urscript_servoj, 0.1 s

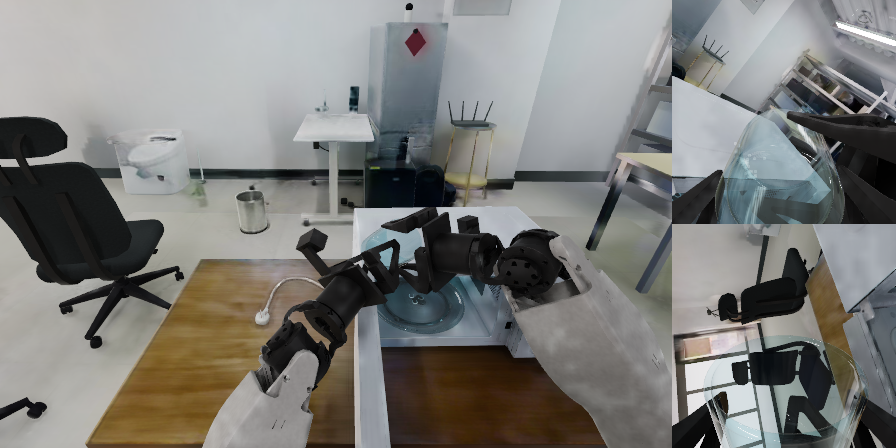R joints -31 -28 21 119 -139 -2 -60, 616 -40 353, 68 66 -32, -23 -22 -95, 74. L joints 15 14 -23 -121 68 20 -17, 595 -12 354, 80 -57 19, -55 -54 64, 69. Torso joints -412. Base. Camera 148 60 653, 88 -1 -48, -1 -100 0
servoj([-0.5385, -0.4823, 0.3697, 2.0696, -2.4329, -0.0338, -1.0400]) # right
rq_move(46) # right
servoj([0.2545, 0.2454, -0.3992, -2.1168, 1.1811, 0.3571, -0.2922]) # left
rq_move(59) # left
set_torso([-0.412])
set_base([0.000, 0.000, 0.0000])

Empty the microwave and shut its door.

servoj([-0.5392, -0.4827, 0.3704, 2.0699, -2.4325, -0.0332, -1.0358]) # right
rq_move(0) # right
servoj([0.2551, 0.2454, -0.3993, -2.1164, 1.1870, 0.3527, -0.2936]) # left
rq_move(103) # left
